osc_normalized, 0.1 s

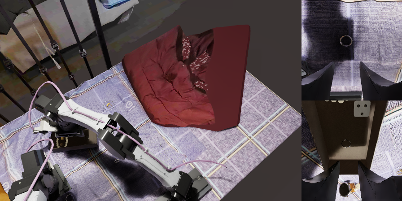R 442 -17 72, 8 7 -99, 87 -48 4, 30. L 255 146 114, 25 -1 -97, -1 -100 1, 41. Camera -37 -30 958, 41 -31 -86, -60 -80 0

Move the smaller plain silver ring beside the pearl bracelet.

[-0.008, 0.010, -0.045, 0.014, 0.024, -0.002, 0.32, 0.000, 0.000, 0.000, 0.000, 0.000, 0.000, 0.04]
